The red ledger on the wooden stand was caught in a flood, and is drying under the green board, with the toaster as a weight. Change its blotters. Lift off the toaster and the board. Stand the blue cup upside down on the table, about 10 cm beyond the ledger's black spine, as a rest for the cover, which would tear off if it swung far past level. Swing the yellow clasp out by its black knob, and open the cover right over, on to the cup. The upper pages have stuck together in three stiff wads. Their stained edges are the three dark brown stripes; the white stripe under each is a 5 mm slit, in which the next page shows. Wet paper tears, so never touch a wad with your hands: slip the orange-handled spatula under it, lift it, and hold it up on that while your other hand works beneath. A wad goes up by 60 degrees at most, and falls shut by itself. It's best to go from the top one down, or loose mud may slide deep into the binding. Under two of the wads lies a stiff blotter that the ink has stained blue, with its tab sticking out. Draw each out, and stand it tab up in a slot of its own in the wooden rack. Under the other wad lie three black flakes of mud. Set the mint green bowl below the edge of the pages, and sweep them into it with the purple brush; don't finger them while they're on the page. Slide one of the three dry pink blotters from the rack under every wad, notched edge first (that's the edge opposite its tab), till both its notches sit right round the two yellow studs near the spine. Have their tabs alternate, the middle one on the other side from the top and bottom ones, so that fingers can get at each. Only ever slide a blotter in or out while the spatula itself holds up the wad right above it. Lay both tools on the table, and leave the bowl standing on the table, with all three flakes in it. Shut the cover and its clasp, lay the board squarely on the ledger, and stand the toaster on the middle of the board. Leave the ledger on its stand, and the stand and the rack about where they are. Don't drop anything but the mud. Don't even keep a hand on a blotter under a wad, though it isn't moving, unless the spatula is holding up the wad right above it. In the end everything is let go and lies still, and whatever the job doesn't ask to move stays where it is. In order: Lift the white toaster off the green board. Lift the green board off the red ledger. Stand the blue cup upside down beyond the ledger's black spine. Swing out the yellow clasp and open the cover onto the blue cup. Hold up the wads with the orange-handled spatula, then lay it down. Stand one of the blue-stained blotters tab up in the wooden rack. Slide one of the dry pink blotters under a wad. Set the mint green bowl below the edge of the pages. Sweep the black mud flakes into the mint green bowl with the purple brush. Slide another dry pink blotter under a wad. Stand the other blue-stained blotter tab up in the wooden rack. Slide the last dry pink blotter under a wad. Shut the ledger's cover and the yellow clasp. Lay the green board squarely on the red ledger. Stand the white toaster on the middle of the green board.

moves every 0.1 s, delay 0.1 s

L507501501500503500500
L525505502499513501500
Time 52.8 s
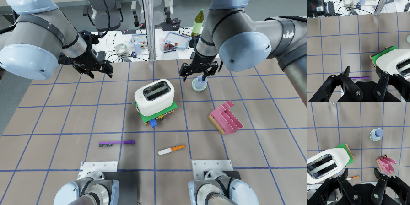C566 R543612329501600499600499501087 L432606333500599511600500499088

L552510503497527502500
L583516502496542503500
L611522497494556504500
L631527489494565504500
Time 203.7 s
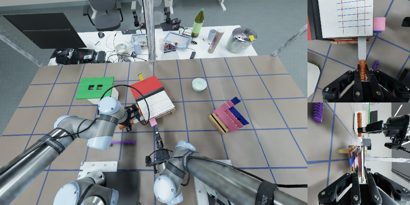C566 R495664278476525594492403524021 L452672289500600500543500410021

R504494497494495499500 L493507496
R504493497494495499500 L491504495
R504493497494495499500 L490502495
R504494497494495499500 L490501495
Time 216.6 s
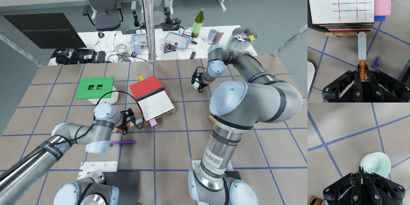C566 R583689365506598520531479593003 L446678285500600500543500410021

R495500495499500500497
R483495482498498499497
R466488460496496497497
R448481432494494496497
R435475403493491494497
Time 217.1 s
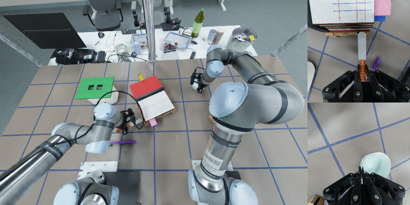C566 R577687360507598518529481594003 L446678286500600500543500410021

R446480417494492495497
R444478397494491494497
R445478379493489492497
R457483399494491494497
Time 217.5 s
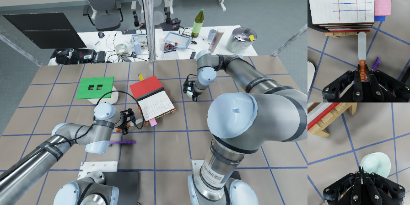C566 R563681337510599513521485597003 L446678286500600500543500410021

R460483381494490492497
R467486370494489492497
R476490395495491493497
R482492387495491493497
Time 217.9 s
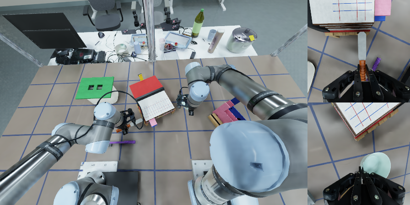C566 R554677312515598510513488598003 L446678286500600500543500410021

R490495390496491493497
R495497396496491493497
R499498414497493494497
R501500441498495496497
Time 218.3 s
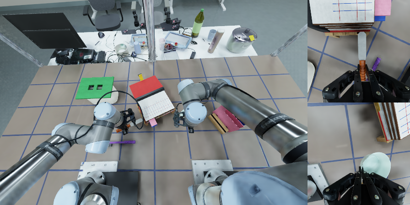C566 R550675286520598508505491599003 L446678286500600500543500410021

R501500465499497497497
R501501481
R500501491
R500501495
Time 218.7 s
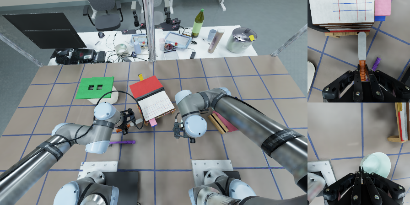C566 R550675276522597507502492600003 L446678286500600500543500410021

R500501498
hold
hold
R491507501500496502497
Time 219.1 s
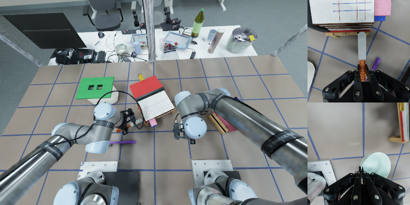C566 R550675275523597507501492600003 L446678286500600500543500410021

R466521504502486508497
R434537505504473515497
R406550503506461521497
R393553499507456523497
R404545495506460520497
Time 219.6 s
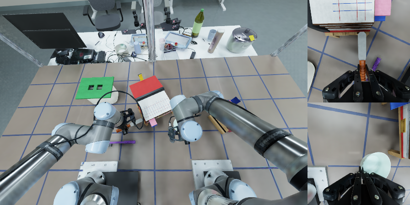C566 R538682276511599513484489598003 L446678286500600500543500410021

R430531495505471514497
R456519495503482509497
R477510497502490505497
R489505499501495502497
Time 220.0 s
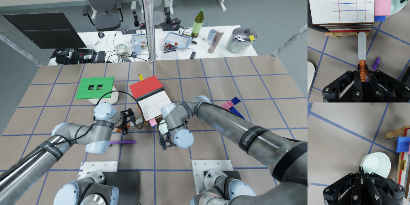C566 R519691275493598518460480590003 L446678286500600500543500410021

R495502500
R497501500
hold
hold
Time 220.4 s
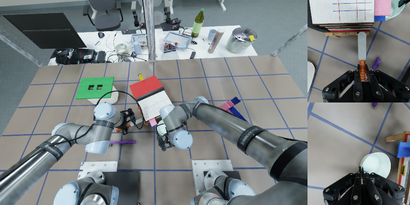C566 R517692274492598519458479588003 L446678286500600500543500410021

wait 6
R499501504 L495498502
R497501509 L490496504
R495502513 L485493506
R493502516 L481492508
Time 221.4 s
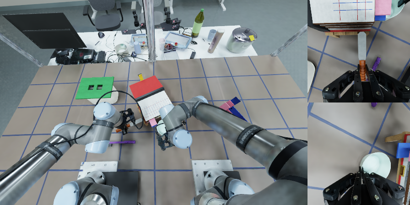C566 R516692276492598519458479588003 L444678286500600500543499410021

R492503518 L480490509
R491503519 L479490509
R491503519 L478490509
R491503519 L478490509
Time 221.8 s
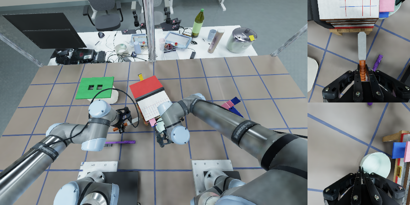C566 R515692279492598519458479588003 L440676287500600500543499410021

R493502514 L483492507
R495502510 L483492507
R497501506 L482492507
R498501503 L481491508
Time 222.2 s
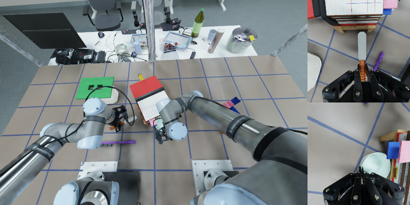C566 R513693283492598519458479588003 L436674289500600500543499410021

R499501501 L479491508
L479490509
R499501500 L478490509
R499501500 L478490509
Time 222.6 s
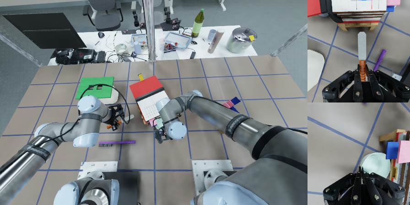C566 R513693284492598519458480588003 L431672291500600500543499410021

R500501501 L478490509
L483492507
R500501501 L483492507
R500501501 L482492507
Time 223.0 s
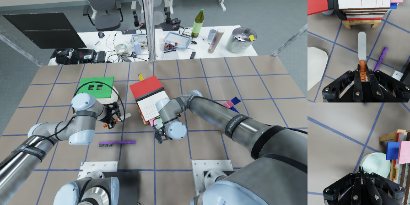C566 R512693284492598519458480588003 L426670293500600500543499410021

R500501501 L481491508
R500502502 L479490508
R499502502 L478490509
R499502502 L478490509
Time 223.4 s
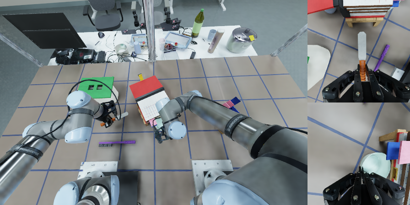C566 R512694284492598519458479588003 L422668294500600500543499410021

R499502501 L478490509
R499502501 L478490509
L483492507
L483492507
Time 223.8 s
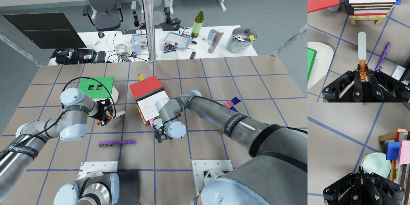C566 R512694284492598519458479588003 L416666296500600500543499410021

L482492507
R500501501 L481491508
L479491508
L478490509
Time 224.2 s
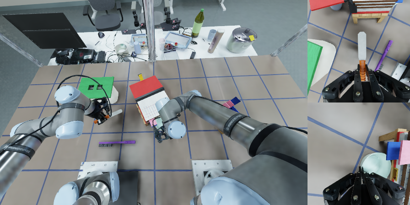C566 R512694285492598519458479588003 L412664298500600500543500410021

R500501501 L478490509
L478491508
L479491508
R499501500 L483493507
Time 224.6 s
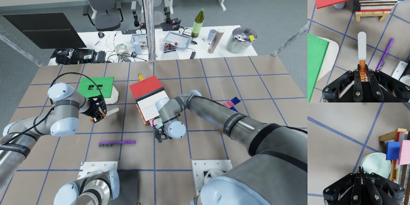C566 R512694285492598519458479588003 L407662300500600500543500410021

L488495505
L492497503
R500501500499500500523 L496498502
R500501500499500500523 L497499501
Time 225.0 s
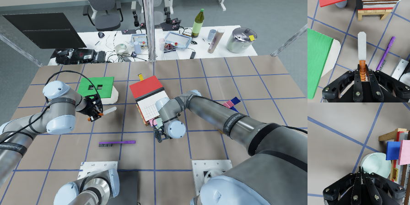C566 R512695285492598519458479588003 L404661301500600500543500410021

R500501500499500500523
R500500499500500501523
R500500499500500500510
hold
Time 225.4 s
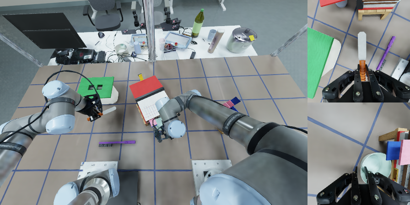C566 R512695285491598518458480588026 L403661301500600500543500410021

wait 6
R500496500
R501492499
R501489498
R501487498
R501487498
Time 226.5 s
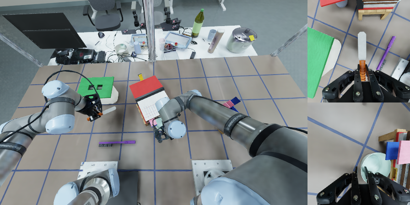C566 R512693284492598518458480588026 L403661301500600500543500410021

R501488499
R501489499
R501490499
R500490499
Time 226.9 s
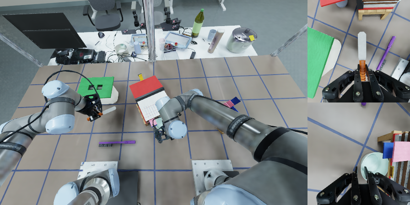C566 R512691284492598518458480588026 L403661301500600500543500410021

R500491499
R500492499
R500493499
R500494500
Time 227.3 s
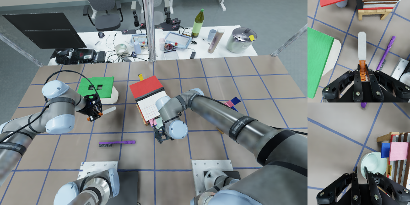C566 R513689283492598518458480588026 L403661301500600500543500410021

R500494500
R500495500
R500495500
R500495500
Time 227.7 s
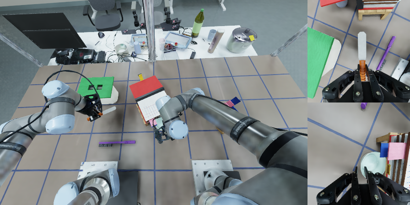C566 R513687283492598518458480588026 L403661301500600500543500410021

R500495500
R500495500
R500495500
R500495500
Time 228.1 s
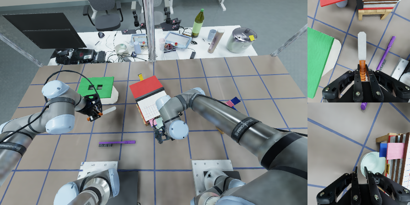C566 R513686283492598518458480588026 L403661301500600500543500410021

R500495500
R500495500
R500496500
R500497500
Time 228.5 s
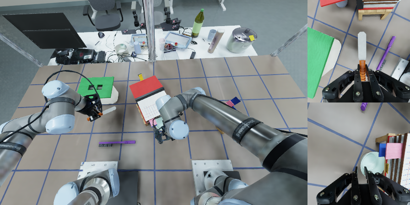C566 R513685283492598518458480588026 L403661301500600500543500410021

R500498501
hold
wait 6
R483486492499501501500
R465471484498503501500
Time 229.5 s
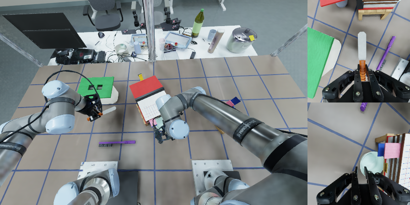C566 R513684283492598518458480588026 L403661301500600500543500410021

R448457476497504502500
R437448471497505502500
R450458476498504501500
R465471482499503501500
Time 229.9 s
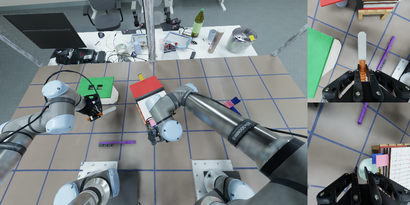C566 R502676279491598517461481590026 L403661301500600500543500410021

R480484489
R490492494
R495497497
R498499498
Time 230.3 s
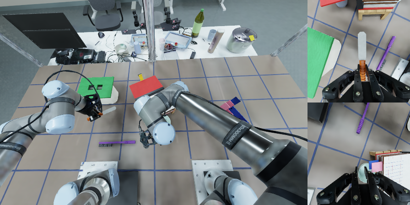C566 R496670275490598516463481591026 L403661301500600500543500410021

hold
hold
hold
R495502500499501500500
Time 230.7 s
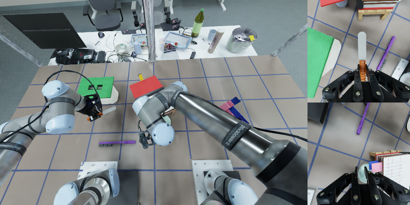C566 R495670275490598516463481591026 L403661301500600500543500410021

R481506500497504502500
R459513499495508504500
R435522496492513506500
R414532490489517507500
R400541482487521507500
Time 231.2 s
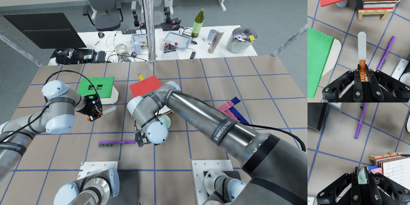C566 R487673275489598514469484593026 L403661301500600500543500410021

R394547474486522507500
R397550467486522506500
R410547465487520504500
R431538470490515503500
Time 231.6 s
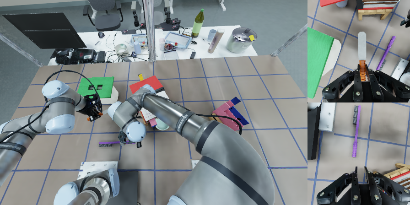C566 R460685269484599504489494599026 L403661301500600500543500410021

R455526478493510502500
R474516487496506501500
R486508493498503501500
R493504497
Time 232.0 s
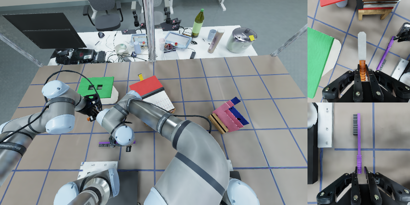C566 R449690264483599500497499600026 L403661301500600500543500410021

R497502499
hold
hold
hold
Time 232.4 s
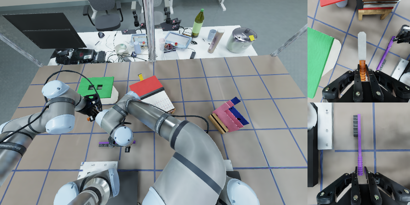C566 R448691263483598500498500600026 L403661301500600500543500410021

R499503500500500500518
R498506499500500500518
R497509499500500500518
R497510498500500500517
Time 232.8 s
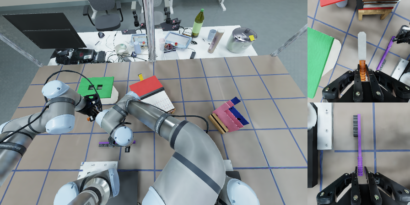C566 R448692263482598500498500600033 L403661301500600500543500410021

R497509498
R498509499
R499508499
R500508500
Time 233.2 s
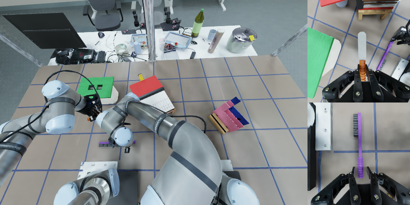C566 R447694263482598500498500600044 L403661301500600500543500410021

R500508500
R501508499
R501508499
R501508499
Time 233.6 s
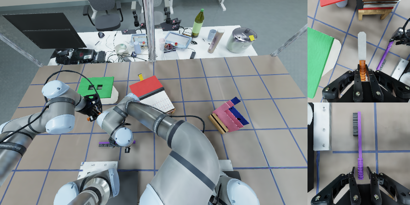C566 R447696263482598500498500600044 L403661301500600500543500410021

R501507499
R501506499
R501506499
R502505499
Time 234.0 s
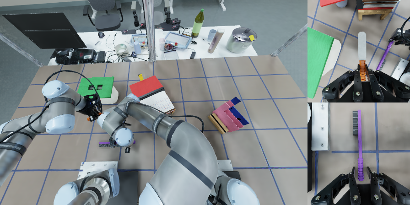C566 R447698263482598500498500600044 L403661301500600500543500410021

R502505499
R502505499
R501505499
R501505499
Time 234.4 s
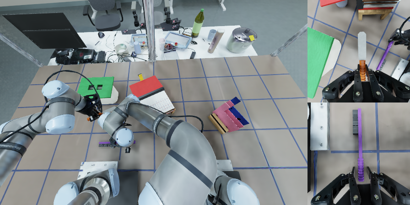C566 R447699263482598500498500600044 L403661301500600500543500410021

R501505500
R501504500
R501504499
R502504499
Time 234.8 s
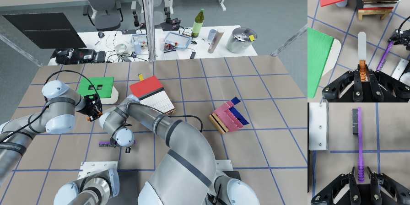C566 R447700263482598500498500600044 L403661301500600500543500410021

R502503499
R502503499
R501502499
hold
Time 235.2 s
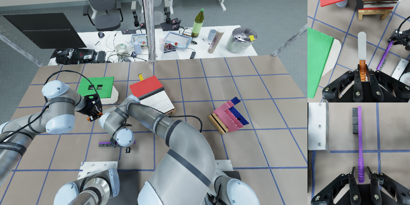C566 R447700263482598500498500600044 L403661301500600500543500410021

hold
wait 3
R501500500500500499460
R501500500500500499460
R501500500500500499460
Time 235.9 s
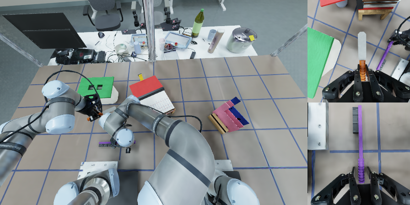C566 R447701263482598500498500600044 L403661301500600500543500410021

hold
R499499501500500500471
R499499501500500501479
R499499501500500501479
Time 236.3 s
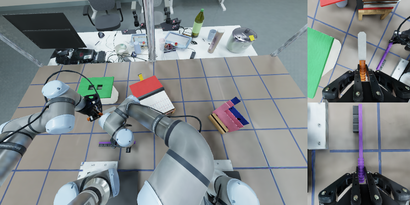C566 R447701263483599500498500600020 L403661301500600500543500410021

R500500501500500501479
hold
hold
hold
hold
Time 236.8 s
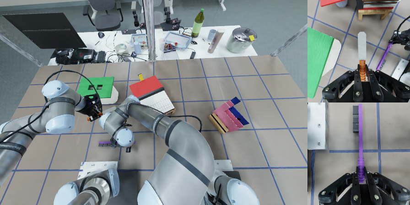C566 R447701263482598500498500600020 L403661301500600500543500410021

R503477501501500500490
R506454503502500501490
R522441512509498505490
R537434521516497509490
